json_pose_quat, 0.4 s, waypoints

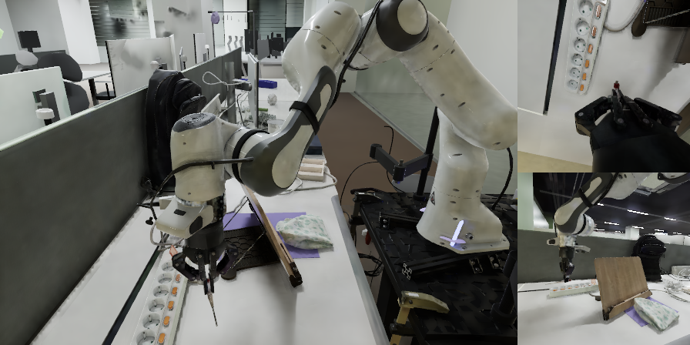R 614 288 128, 0 1 -100, -94 -34 0, 8. Camera 488 801 604, 4 -92 -40, -100 -5 0
{"arm": {"position": [0.614, 0.288, 0.128], "rotation": [0.001, -0.818, 0.575, 0.003], "gripper": 0.008}}

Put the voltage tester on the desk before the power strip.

{"arm": {"position": [0.619, 0.294, 0.068], "rotation": [0.000, -0.811, 0.586, 0.000], "gripper": 0.000}}
